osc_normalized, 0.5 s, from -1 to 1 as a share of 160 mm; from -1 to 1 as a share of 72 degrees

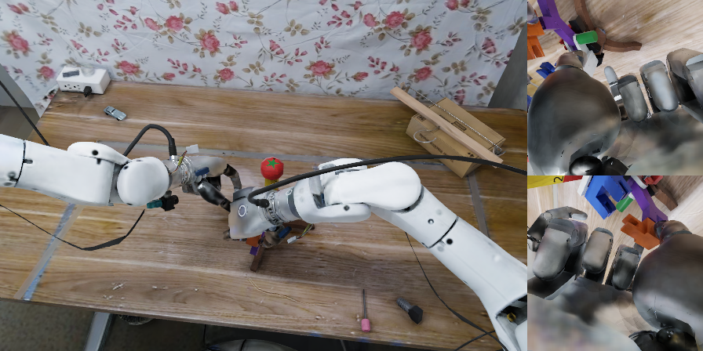R 425 9 150, 1 1 -100, -28 -96 -1, 19, tips 32 -144 243, 31 -174 243, 29 -143 144, 51 -138 138, 63 -148 117. L 508 52 156, -22 -44 -87, 96 6 -28, 32, tips -44 149 230, -42 190 229, -14 157 133, 6 159 130, 23 168 117. Camera 36 -36 891, 60 4 -80, 6 -100 0

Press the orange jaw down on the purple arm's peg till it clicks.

[0.029, -0.010, -0.051, 0.000, 0.000, 0.000, 1.00, 0.000, 0.000, 0.000, 0.000, 0.000, 0.000, 0.000, 0.000, 0.000, 0.000, 0.000, 0.000, 0.000, 0.000, 0.000, 0.000, 0.000, 0.000, 0.000, 0.000, 0.000, 0.28, 0.000, 0.000, 0.000, 0.000, 0.000, 0.000, 0.000, 0.000, 0.000, 0.000, 0.000, 0.000, 0.000, 0.000, 0.000]
